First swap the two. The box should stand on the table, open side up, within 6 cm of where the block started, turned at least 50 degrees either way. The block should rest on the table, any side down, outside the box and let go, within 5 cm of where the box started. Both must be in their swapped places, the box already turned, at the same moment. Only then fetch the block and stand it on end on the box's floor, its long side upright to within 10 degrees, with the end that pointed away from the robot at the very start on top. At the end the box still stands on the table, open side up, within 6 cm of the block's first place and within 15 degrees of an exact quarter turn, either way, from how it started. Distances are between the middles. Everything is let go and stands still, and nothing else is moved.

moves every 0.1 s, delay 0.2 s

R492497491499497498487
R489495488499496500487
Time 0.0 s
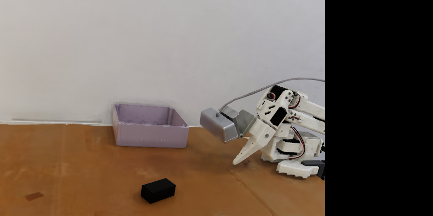C516 R544563395455588484540504408114

R485496481499493496491
R484496480500493496500
R480496476501492495486
R477496473502491495486
R479496476502492497490
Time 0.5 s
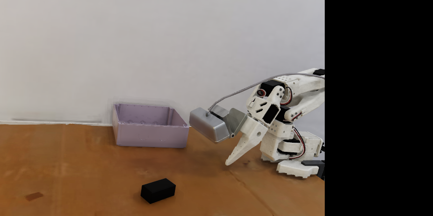C516 R537561389460589480545500411099

R479496475502492497485
R477495473503491497486
R480495476503492498491
R480496476503492497484
R478495475503492498486
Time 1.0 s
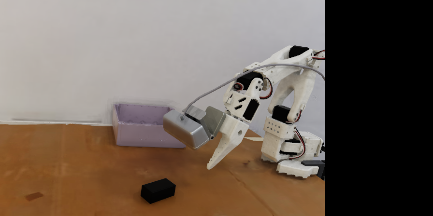C516 R526559377468593479554500416075

R480495477502493499490
R488497485502495500500
R490498488501495500487
R490498487502495500487
R490497487501495500491
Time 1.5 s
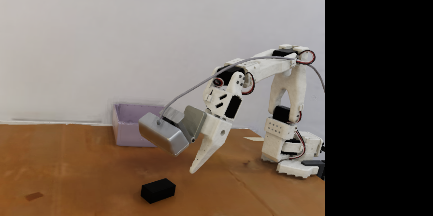C516 R518557369474595481558500419058

R492498489501495500500
R493498491501495501500
R495498492501496501500
R495498492500496500500
R495498491501496501500
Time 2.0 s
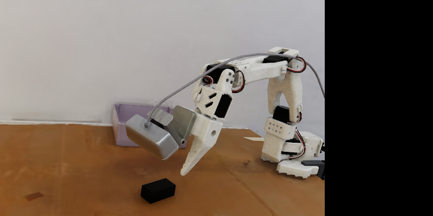C516 R514556364477596482562500421048

R495498492500496501500
R497499494500496501500
R499499496500497501500
R499499497
R499499497
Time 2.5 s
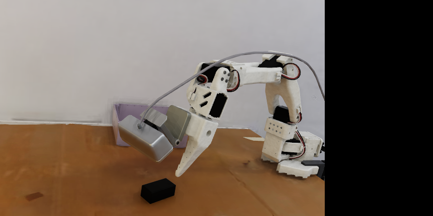C516 R512556362478596482563500422048

R500499498
R500499498
R500499498
hold
hold
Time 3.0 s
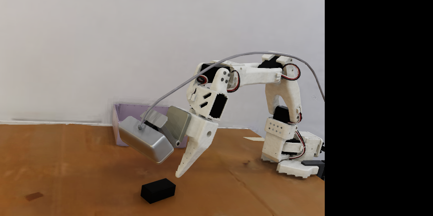C516 R512556362478596482564501423048

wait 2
R496513497
R492525494
R494527494
R495521496
R494511503500501501487
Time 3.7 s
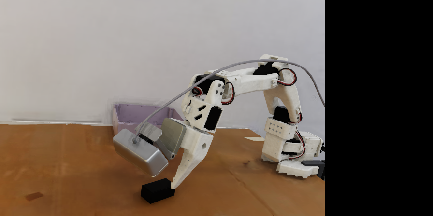C516 R511562360478596483565501424048

R492504510500502501487
R494500509500502500460
R496500506500502500464
R497500504500502500477
R497500504500502500477
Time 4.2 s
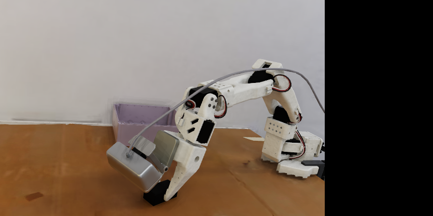C516 R509566360477596482566502425024

R498500504500502500477
R497485504
R497469503499502501490
R496476500498501503490
R497489499498500503490
R498495500
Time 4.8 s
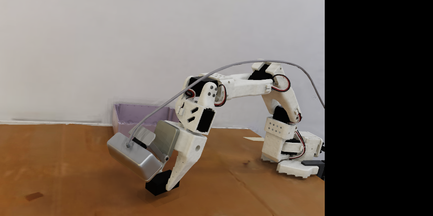C516 R509561361479596484565501424024

R498496501
R498496501
R499497501
R499497500
R499498500
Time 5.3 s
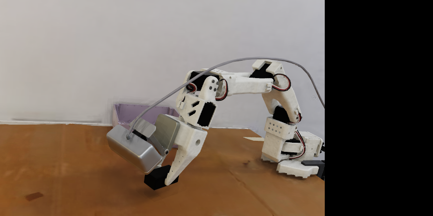C516 R508559361477596483565502424024

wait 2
R515500500500496500490
R530501500500491501490
R539502498501488500490
R542502497501487500490
R540500498500487501490
R539500499499488501490
R524500498499492501490
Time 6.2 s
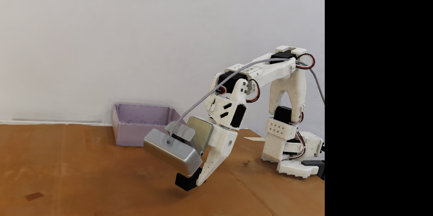C516 R522559363479596481574503433024

R524500498499492501490
R532501499498491500490
R540501499499489499490
R525500498499492500490
R524501498499492500490
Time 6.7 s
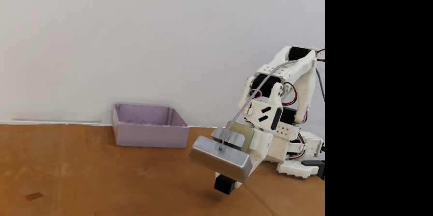C516 R537559364482596478584503445024

R529502500499491499490
R530502500499490499490
R525500499498492499490
R516500499499495499490
R511506499499496499490
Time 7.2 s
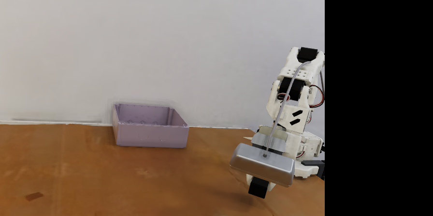C516 R549560365486596474590501456024

R509511500
R509511500
R507509500501497499490
R507509500501497499490
R507509500
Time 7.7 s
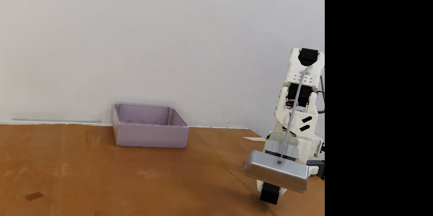C516 R554562365488595472592500460024

R507510501501498499490
R507510501502497499490
R505507501
R504504501
R503503501
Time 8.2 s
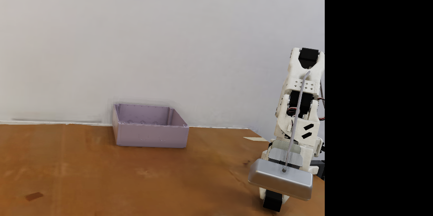C516 R555565365488595471593500462024

R503503500
R503503500
R503503501
R502502500
hold
R502501500500500500521
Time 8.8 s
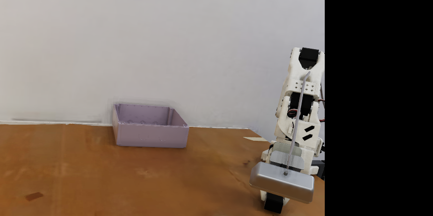C516 R556566365489595471593500463024

R503500499500500499521
R502501500501500499518
hold
hold
hold
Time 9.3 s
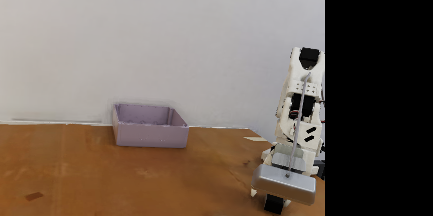C516 R557566365490595472593499463044

hold
R501495499498500500500
R502491498
R499476503499499501500
R495462507499498503500
R486466513499497506500
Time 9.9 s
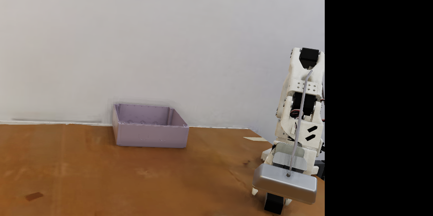C516 R558565366491596475593499463044

R479478522502496507500
R478485528505497507500
R477488529505497506495
R476492531507496505495
R476494532507497505500
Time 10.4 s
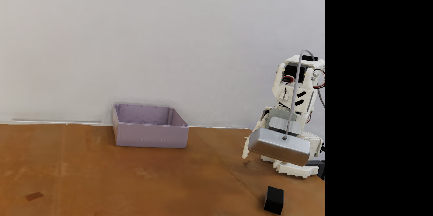C516 R552553376488597481597507476043

R484495521504500503500
R485495522505499501500
R481495529508494500500
R479497535508497498500
R487499524505500498500
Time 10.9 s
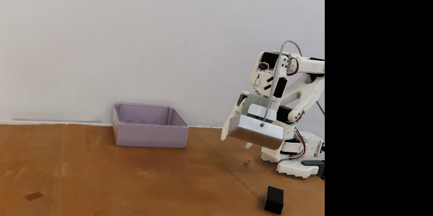C516 R542551387484598490598515490040

R487498524504499497495
R483497529505494496495
R481497534504496496500
R488499524502499497500
R488500524502498496500
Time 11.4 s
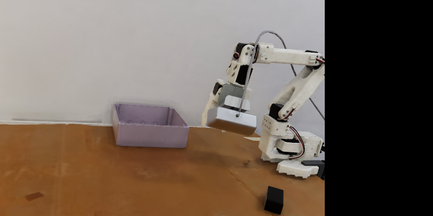C516 R534549400489599497599511503035

R485500529502494495500
R484500531501496496500
R488501524500497497500
R491501520500498497495
R493501518500498497495
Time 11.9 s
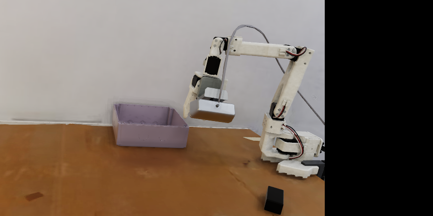C516 R526549412495600499599506515035

R493501516500498498500
R495501513500499498500
R497501511500499498500
R497500510
R497500509500500498500
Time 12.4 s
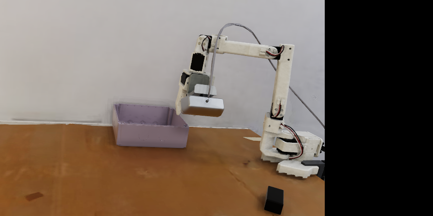C516 R522550418498600499598502521031

R497500509500499499500
R498501510
R500501508500500499500
R501500505
R501500503
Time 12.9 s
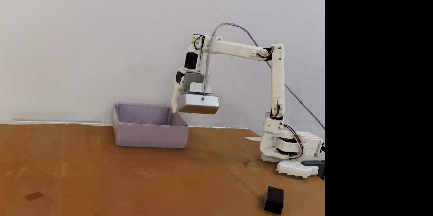C516 R520550422499600498597501524031

R501499503
R502499503
R502500503
R501499502
hold
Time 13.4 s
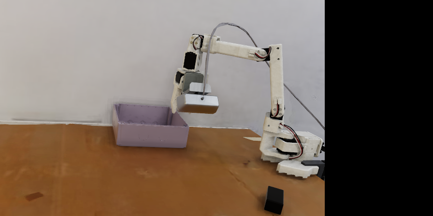C516 R520550422500600498597501523031

hold
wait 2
R501513500
R501526500500501499500
R502519500
R502513500
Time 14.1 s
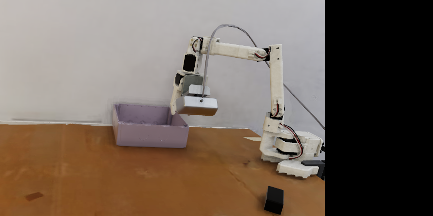C516 R520553423499600498597501523031

R500515500
R496511497500500500481
R490503495500500500481
R492500495500499500476
R496500496500499500486
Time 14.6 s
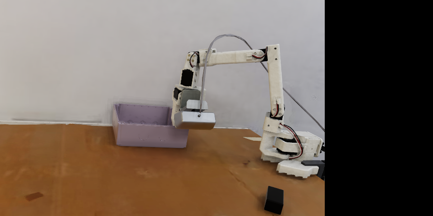C516 R520559423501600498597500523019

R499501496500499499495
R499501496
R499501496
R499501496
R500489497
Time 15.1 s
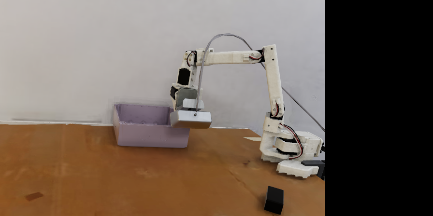C516 R518559423500600498597501522002

R499477498500499501499
R497481499501499503499
R496491501501500504498
R496493502502500504498
R495493502502500504498
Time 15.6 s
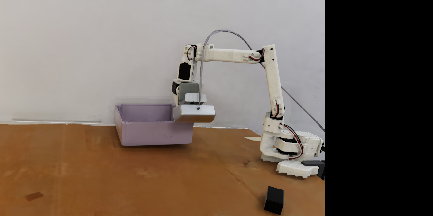C516 R519556421505600496597496523002

R495493502502500505499
R496494501502500504499
R497495501501500503499
R497496501
R498496501
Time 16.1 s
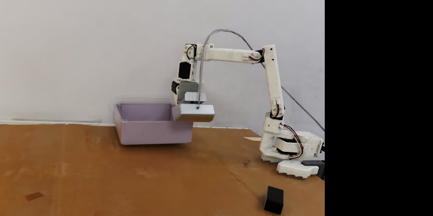C516 R519555422504600497597497523002

R499497500
hold
hold
hold
hold
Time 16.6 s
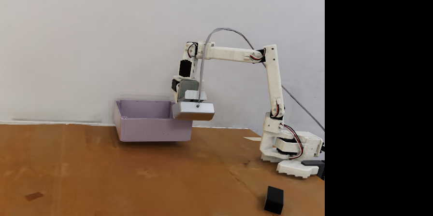C516 R519554422502600497597499523002

R499501491500492500499
R499502483500483500498
R498502478500479500499
R499501477500479500498
R498500478500479501499
R498500478500479500499
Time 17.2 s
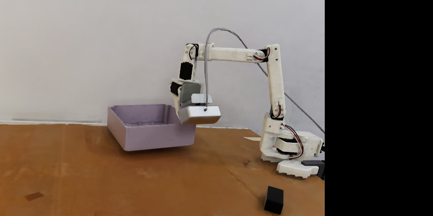C516 R518555415503600497590498543002

R498501479500480501499
R497501478500480501499
R498501478500480500499
R499501478500480499499
R499501478500480499499
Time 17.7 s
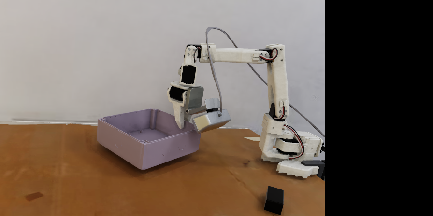C516 R517555405502600498569500572002

R500503478500480498499
R501504478500480498499
R500503479501480498499
R500503478501480498499
R500504478501480498499
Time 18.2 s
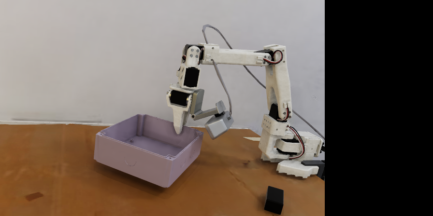C516 R516554394500600498540502592002

R500504479501480498499
R500504479501480498499
R500505480501481498499
R501507482501483498499
R501507486501487498499
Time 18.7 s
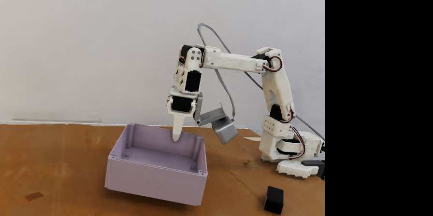C516 R515554383499600498506502600002

R502510493501493497499
R502512497501496497499
R502512498501497497499
R502512499501497497499
R503512499501497497499
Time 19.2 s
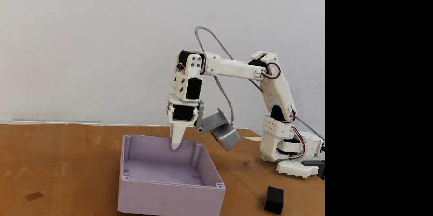C516 R515556379500600498490502599002

R503513499501498497499
R502511499501498498499
R502508500501498498499
R503507500501499497499
R503507500501499497499
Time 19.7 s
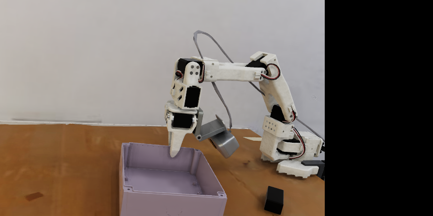C516 R514559378500600498487502599002

R503506500501499497499
R503507501501500497499
R503506501501500497498
R503505500
R502504500
R502504500
R501503500
R501502500
R501502500
R501502500
R501502501
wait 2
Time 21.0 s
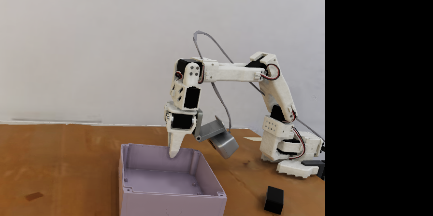C516 R514559378500600498486502599002

hold
R499499502500500501520
R498498505500501501521
R498497505500502501516
R497496503
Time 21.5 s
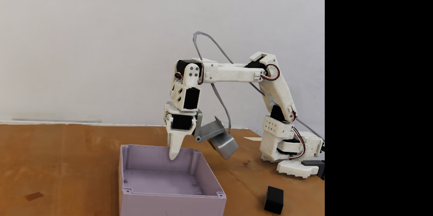C516 R514560378500600498486502599012

R497497503
R498497503
R498497503
R497496503
R498497502
R499498502
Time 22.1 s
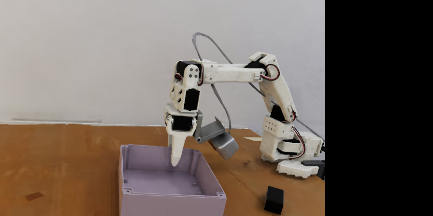C516 R515560378501600498486502599022

R499498501
R499498501
R499498501
hold
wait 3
R499497502
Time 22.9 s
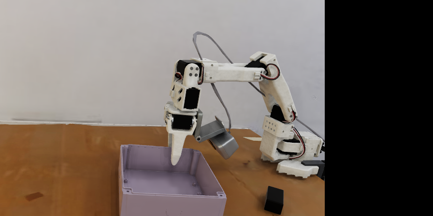C516 R514559378500600498486502599022

R498494505
R504484503500504500500
R510476500500508500500
R514480499500512499500
R517489499501515497500
R519495499501516497500
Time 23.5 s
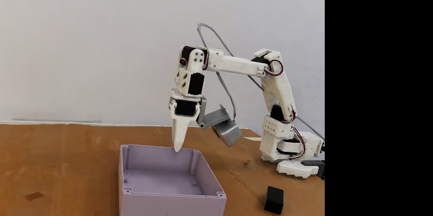C516 R516553380499600498495502600022

R518496497500516499500
R517496497500516499506
R518496498500516499506
R518497497500516499505
R517497495500516499500
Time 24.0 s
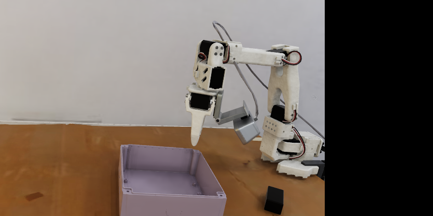C516 R524550381503600499529500596025

R517496494501515499500
R517496494501516499500
R517497493501516499500
R516497492501516499500
R516496491502515498505
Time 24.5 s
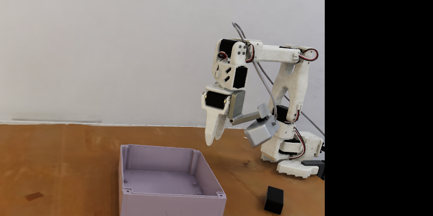C516 R531549379503600500560498580028

R516497490502515498505
R514496488501515499505
R514495486501515500500
R514496485501515500500
R514497486500515500500
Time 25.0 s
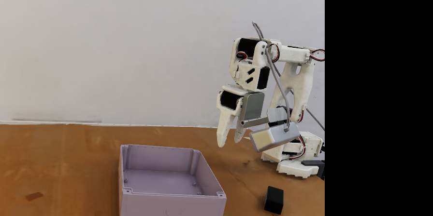C516 R538547375504600501583496555033

R514499487501515500500
R515500487502515499500
R515502488503515499505
R515503489503514499505
R515506489504514499505
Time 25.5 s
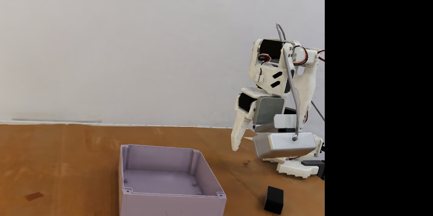C516 R543546369503600501597497524035

R515506488503515499500
R516509491504515499500
R516510492504514500500
R512508496504507499500
R510508497503506499500
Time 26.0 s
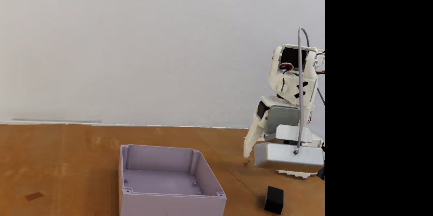C516 R549548365503600504600497492040

R511509496503509500500
R511508496503507500500
R508506497503504500500
R507506498503504500500
R508507498502505500500
